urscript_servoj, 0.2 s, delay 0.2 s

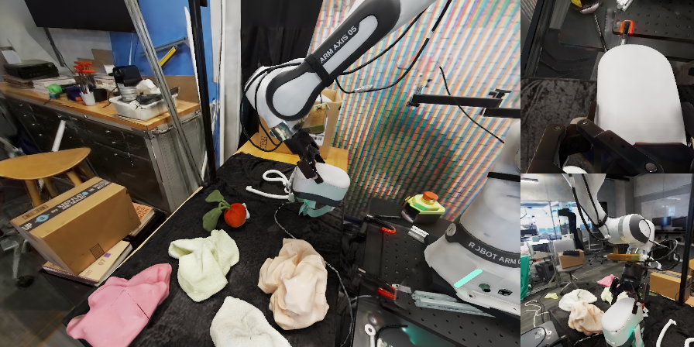R joints -3 15 6 -121 -13 98 -2, 390 -31 209, -61 -23 -76, -24 97 -11, 86. Camera 298 531 566, 40 -72 -56, -86 -50 3
servoj([-0.0468, 0.2606, 0.1044, -2.1199, -0.2264, 1.7021, -0.0350])
rq_move(4)

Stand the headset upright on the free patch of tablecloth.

servoj([-0.0505, 0.2481, 0.1188, -2.1353, -0.2354, 1.7180, -0.0436])
rq_move(120)
